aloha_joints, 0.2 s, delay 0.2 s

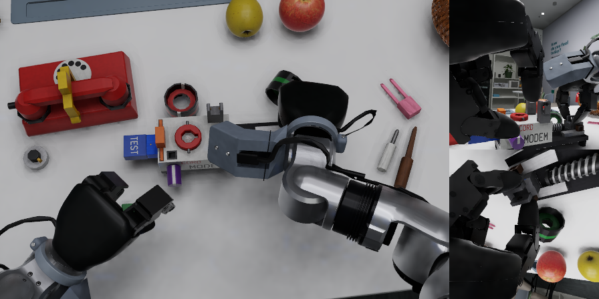R joints -44 -22 63 6 -21 74 0, 329 -83 54, -2 0 -100, 100 -1 -2, 21, tips 5 70 127, 4 98 122, -41 42 60. L joints -12 68 -57 -4 45 -11 68, 219 99 107, 43 -55 -72, -27 68 -68, 30, tips 5 -64 119, 1 -108 125, -40 -49 61. Camera 54 30 776, 34 -3 -94, -8 -100 0
[-0.204, 1.193, -0.994, -0.069, 0.781, -0.185, 1.184, 0.31, 0.005, -0.064, 0.119, 0.001, -0.108, 0.125, -0.040, -0.049, 0.061, -0.766, -0.381, 1.103, 0.111, -0.374, 1.299, 0.003, 0.22, 0.005, 0.070, 0.127, 0.004, 0.098, 0.122, -0.041, 0.042, 0.060]

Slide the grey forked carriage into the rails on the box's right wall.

[-0.204, 1.193, -0.994, -0.069, 0.781, -0.185, 1.184, 0.37, 0.005, -0.065, 0.119, 0.001, -0.107, 0.125, -0.040, -0.049, 0.061, -0.781, -0.333, 1.104, 0.147, -0.373, 1.305, -0.001, 0.17, 0.005, 0.070, 0.126, 0.003, 0.098, 0.122, -0.041, 0.042, 0.060]
